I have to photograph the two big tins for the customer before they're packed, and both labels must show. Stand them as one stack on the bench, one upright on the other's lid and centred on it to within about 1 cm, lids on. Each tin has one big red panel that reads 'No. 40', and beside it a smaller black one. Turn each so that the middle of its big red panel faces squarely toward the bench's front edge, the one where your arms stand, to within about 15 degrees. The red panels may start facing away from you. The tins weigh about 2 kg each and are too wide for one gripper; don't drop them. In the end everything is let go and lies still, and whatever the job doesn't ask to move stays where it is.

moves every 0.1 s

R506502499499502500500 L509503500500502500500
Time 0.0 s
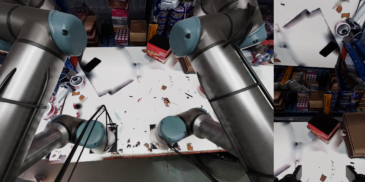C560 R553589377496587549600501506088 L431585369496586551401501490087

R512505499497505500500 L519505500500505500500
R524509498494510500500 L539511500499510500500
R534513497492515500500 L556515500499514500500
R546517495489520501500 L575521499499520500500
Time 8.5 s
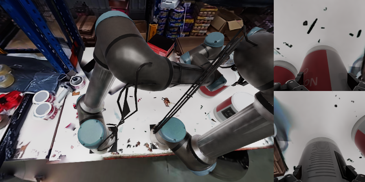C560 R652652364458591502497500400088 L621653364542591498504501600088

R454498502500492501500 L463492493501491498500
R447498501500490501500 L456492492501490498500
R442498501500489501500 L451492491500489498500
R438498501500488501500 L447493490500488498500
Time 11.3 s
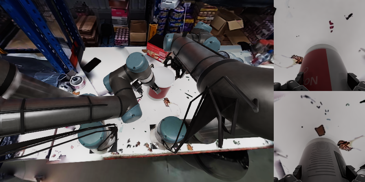C560 R553652366466591475559500420088 L529652348534591525441500581088

R435499498500488501500 L448497493501488498500
R438499497500489501500 L450497493501488499500
R440499497500489501500 L453497494500489499500
R446499497499490501500 L458497494500490499500
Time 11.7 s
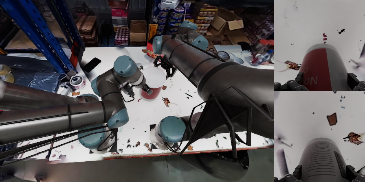C560 R537652367469591472568500426088 L515652345532590529433500574088

R451499497499491500500 L462497495500491499500
R458499497499493501500 L468497496501492499500
R464499497499494501500 L473497497501493499500
R472501498500495501500 L480499499501494499500
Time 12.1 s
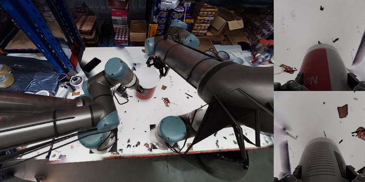C560 R527652366470591469572500431088 L506652344530591530428500570088

R478502498500496501500 L485501500501496499500
R484505498 L491503501501497499500
R489508498 L495506501
R493510497 L498507501
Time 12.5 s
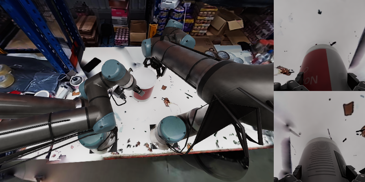C560 R524653367471591469574501433088 L503653343529591531427500568088

R495511497 L500508502
R497510497 L501507502
R498509498 L502506502
R498507498 L501504501
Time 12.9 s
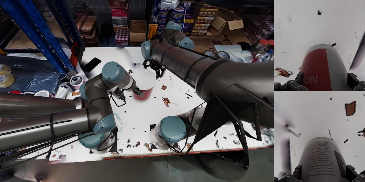C560 R523655366471591469574501433088 L503656343529591531426500568088

R499505498 L501503501
R499503498499500500500 L500502500500499499500
R500502499 L499502500
hold
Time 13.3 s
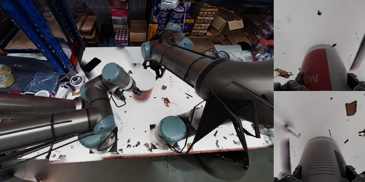C560 R523656366471590469574501433088 L503657343529591531426500568088

hold
hold
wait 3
R502501501 L499501498
R504501502 L497501497500500501500
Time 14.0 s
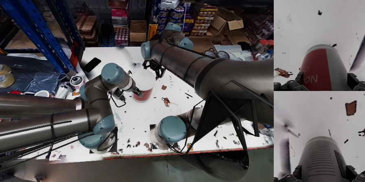C560 R523656366471590468574500433088 L503657343529590532426501567087

R506500506501500499500 L494500493
R509498509 L491499490
R511490513503500498500 L489491488
R513482515503500497500 L487483486
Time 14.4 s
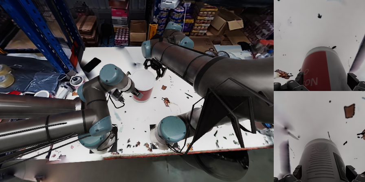C560 R525656368472591469574500433088 L501656341528591531426500567087

R512477513503500497500 L489478487
R510474511503500497500 L491474490
R508470509503500498500 L493471492
R506468509503500498500 L493468493
